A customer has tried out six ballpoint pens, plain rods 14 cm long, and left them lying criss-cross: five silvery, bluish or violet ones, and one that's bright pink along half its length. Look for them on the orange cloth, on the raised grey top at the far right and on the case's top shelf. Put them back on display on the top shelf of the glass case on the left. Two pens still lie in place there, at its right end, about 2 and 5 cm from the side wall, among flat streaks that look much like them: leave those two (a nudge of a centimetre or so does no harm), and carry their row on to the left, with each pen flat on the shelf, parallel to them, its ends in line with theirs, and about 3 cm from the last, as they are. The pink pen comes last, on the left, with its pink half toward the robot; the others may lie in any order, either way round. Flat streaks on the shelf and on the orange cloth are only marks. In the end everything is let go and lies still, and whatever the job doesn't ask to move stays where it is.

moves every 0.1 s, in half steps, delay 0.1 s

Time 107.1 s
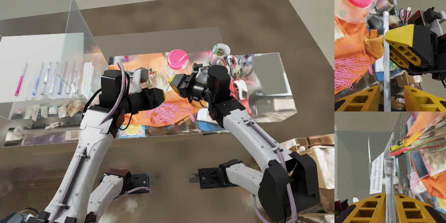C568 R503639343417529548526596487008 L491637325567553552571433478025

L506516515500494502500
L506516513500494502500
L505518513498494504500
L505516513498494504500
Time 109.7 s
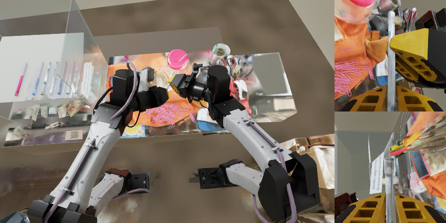C568 R503639343417529548526596487019 L495642329565554553572433480008

R513496494500500500521 L485494490500500504492
R517498492 L470486480499498506492
R522500489 L452480468501498512492
R528502487 L436462464508496517492
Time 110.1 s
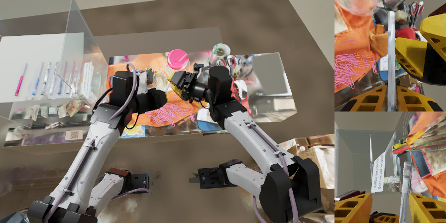C568 R504637341417528549525596488040 L493645325563560550574434486008

R532498486 L432454464513498522492
R534496482 L431452468517498524492
R532496482500496496500 L430460465515498526493
R530498484501496494500 L428466463513498526492
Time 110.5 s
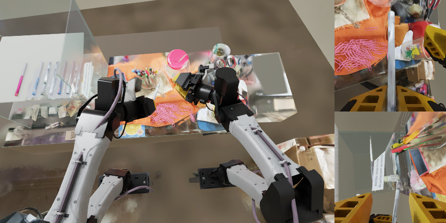C568 R509636339418529549525596486040 L481644317554569549581442493008

R526500489503496488530 L428468463515498528492
R523496495506496483530 L430470463515498528492
R522490501511494479514 L430472461513498530492
R523474509517496478500 L430474459511498529492
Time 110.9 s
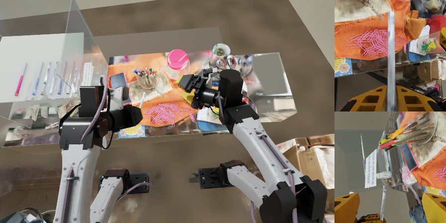C568 R513641335420538546533592481070 L468643307541578548589454500008

R524466515519496478500 L430476459510498531492
R526470515519496476500 L431478457510498533492
R528474518519498476500 L429478457508498535493
R528478518517498476500 L429478455506498535492
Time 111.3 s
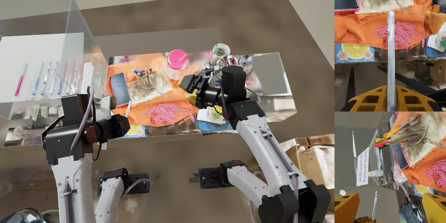C568 R515639335423545545544589485070 L457643298527584547594466507008

R528482518515498476500 L427480455504498537492
R530482518513498475500 L427480455501498538492
R530484520513498473500 L427480455501496540492
R530488520511498473500 L425478455499496540492
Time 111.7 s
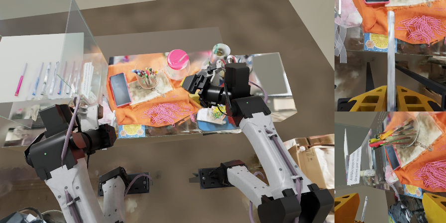C568 R518638334428553545554583488070 L446642290510588545597481515008

R532490520511498473500 L423476456497494540492
R534490520509498475500 L422470460495494540492
R534490520509496475500 L423460471497496538492
R532488520509496475500 L422452480498496532492
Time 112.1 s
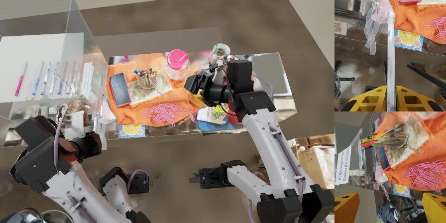C568 R522638334434561544564576490070 L434639283490590543597499525008

R532488518509496475500 L424448493501500526492
R534488518507496475500 L427444503506502521492
R534490518507496475500 L432442514510506519492
R534490518507496475500 L435438524514508516492
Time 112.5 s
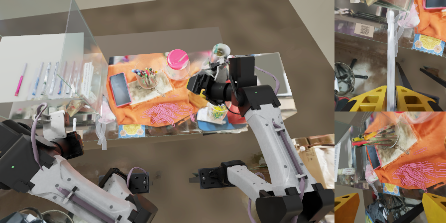C568 R525638334441568543573568493070 L421632282479589541595508530008

R532490516507494475500 L435438534518512514492
R532490516505496476500 L435438538521512513492
R532490518505496478500 L436442543521514511492
R532492516505496478500 L438446547521514509492
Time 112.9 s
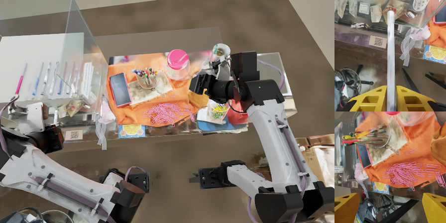C568 R528637333447574542579560495070 L411626286477586545595510528008

R532492516504496480500 L439450551521514509492
R531490514504496480500 L439454553521516507492
R528490516504496480500 L439460555520516504492
R528490516502496482500 L439466557518516504492
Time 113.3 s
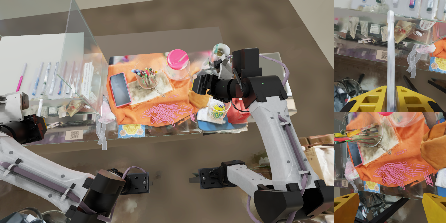C568 R531637333453578541585552498070 L398622295480583553597509523008

R526490515502496484500 L440470559518516504492
R527492513502496484500 L442472561518516504492
R525492513502498484500 L444476564518516504492
R525492513502498486500 L446480566518518502492
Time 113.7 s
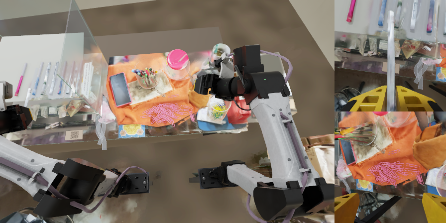C568 R533637333458581540589546500070 L387622302483581557598507520008

R525492513502498486500 L454482567518518502492
R525492513499498488500 L456484565518518504492
R523492513499498488500 L464484562518516504492
R520492515501498490500 L471484555516516504492
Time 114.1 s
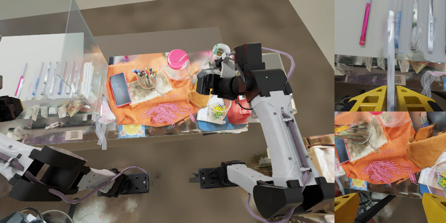C568 R536637333463584539592540501070 L377624312487578562599505515008

R517492512501498492500 L485482542514514504492
R517492512501500494500 L487482539514512504492
R515492512 L490480535512512503492
R515492512499500494500 L490482535512512503492
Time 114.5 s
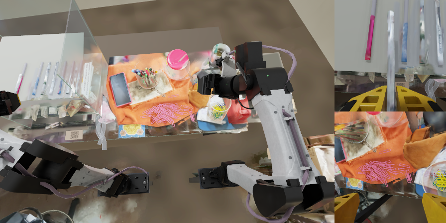C568 R537636333464585539593538502070 L373624316489576564599504512008

R513494512 L497484528510510503492
R513494512 L499486524510510503492
R513494512 L499482526510510503492
R513492512 L495484528510510503492
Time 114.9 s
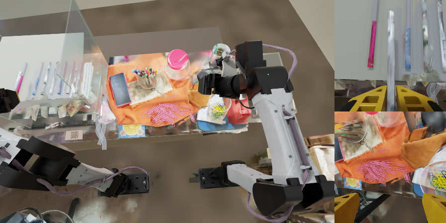C568 R538636334466586538593536502070 L372625318491576565599504510008

R509494509500500496500 L497484526510510503492
R507498505 L499486524510510503492
R506498503 L499484524510510503492
R506498501 L499482522510508503492
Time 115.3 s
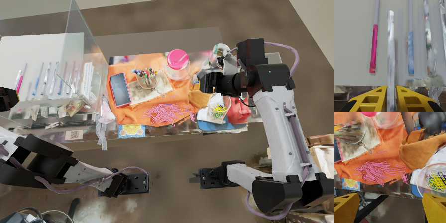C568 R539636335467586539594535503070 L370626320492575565600503509008

R504498502 L502482520510508503492
L504480517510508503492
L504480517510506503492
L502480516509506505492
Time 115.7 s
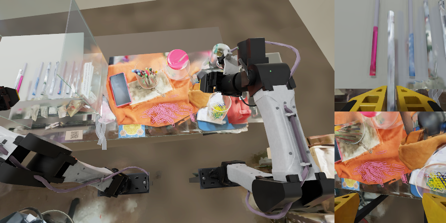C568 R539636335467586539594534503070 L370626321493575566600503508008

L502480514507506505492
L505482511506506503492
L503488506504504500492
L504500502
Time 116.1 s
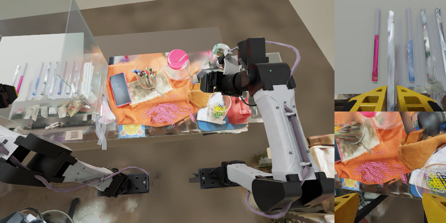C568 R539636335467586539594534503070 L370624323492572568600505506008

L502504500
L502504498
hold
hold
